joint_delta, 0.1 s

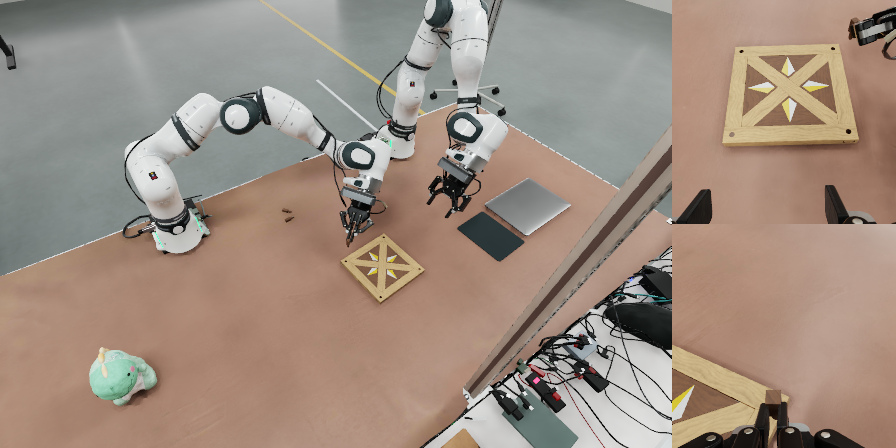R joints 92 58 -37 -76 -8 101 125, 383 -19 93, 39 -61 -69, -85 -53 0, 10. L joints 50 13 -69 -137 -47 149 107, 496 270 177, 6 -62 -79, -100 -10 0, 80. Camera 1061 -512 1104, -56 36 -75, 53 85 1

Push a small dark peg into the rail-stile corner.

R473565508588518459506490 L500500500500500500500499
